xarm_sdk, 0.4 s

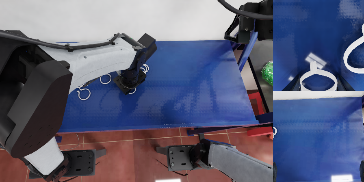R 271 -277 304, 45 0 -89, -2 -100 -1, 98. L 267 -3 13, 0 0 -100, 61 -79 0, 44. Camera 51 -1 556, 34 -5 -94, -4 -100 3
right.set_servo_cartesian([270.9, -276.6, 303.7, -179.4, -26.8, -1.6])
right.set_gripper_position(850)
left.set_servo_cartesian([266.8, -3.3, 13.2, 180.0, 0.2, 37.4])
left.set_gripper_position(381)

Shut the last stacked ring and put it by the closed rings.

right.set_servo_cartesian([270.8, -276.5, 303.8, -179.4, -26.8, -1.6])
left.set_servo_cartesian([267.6, -1.2, 26.2, 179.8, 0.1, 37.3])
left.set_gripper_position(471)
